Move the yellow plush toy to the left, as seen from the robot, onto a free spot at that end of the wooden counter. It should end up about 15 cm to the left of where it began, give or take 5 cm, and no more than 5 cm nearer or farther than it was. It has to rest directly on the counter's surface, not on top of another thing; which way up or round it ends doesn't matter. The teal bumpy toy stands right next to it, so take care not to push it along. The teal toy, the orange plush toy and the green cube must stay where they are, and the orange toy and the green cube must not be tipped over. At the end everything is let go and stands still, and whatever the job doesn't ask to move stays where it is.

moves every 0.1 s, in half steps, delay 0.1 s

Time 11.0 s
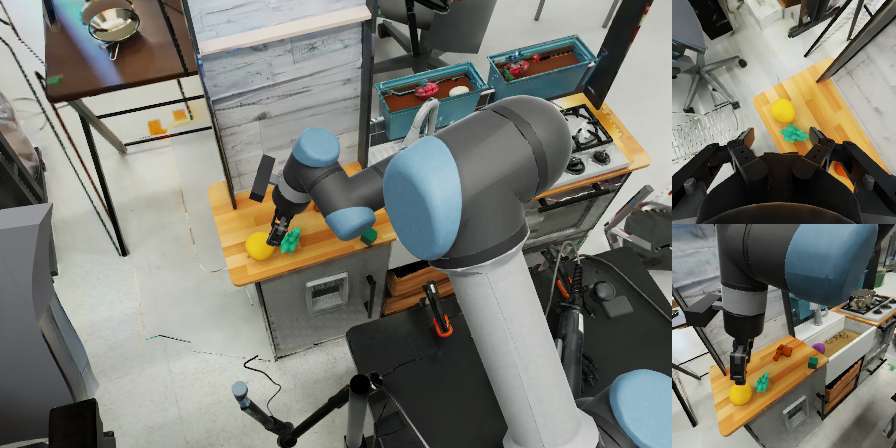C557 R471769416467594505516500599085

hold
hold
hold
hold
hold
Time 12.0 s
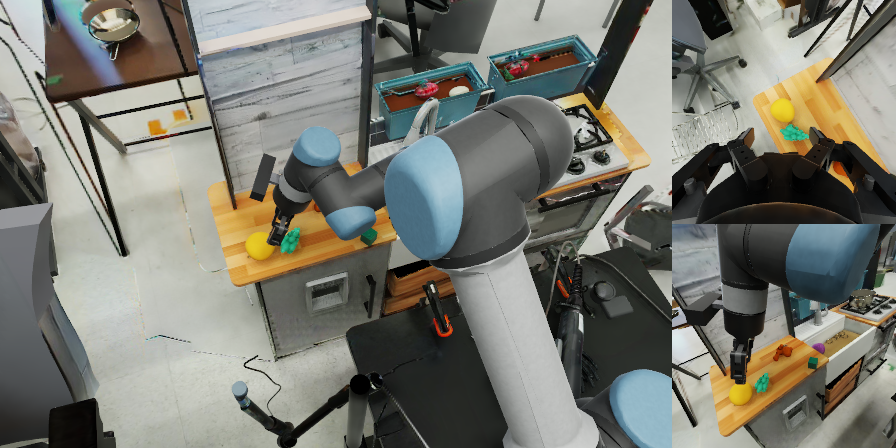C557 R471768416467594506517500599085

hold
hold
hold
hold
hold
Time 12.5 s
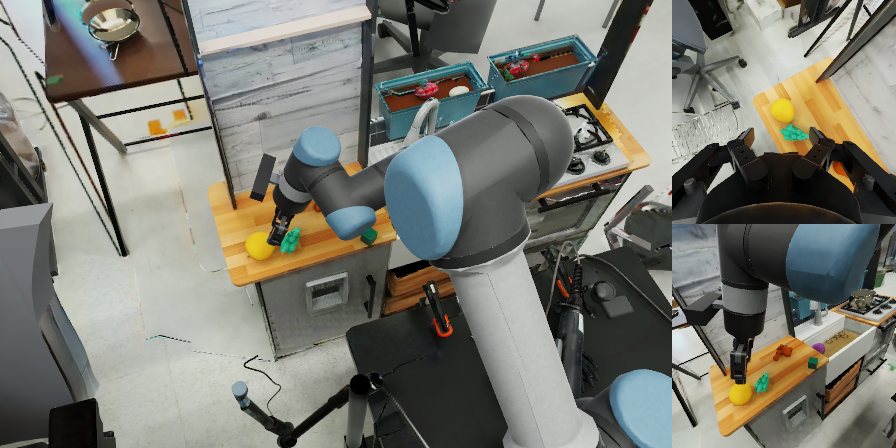C557 R471768416467594506517500599085

done
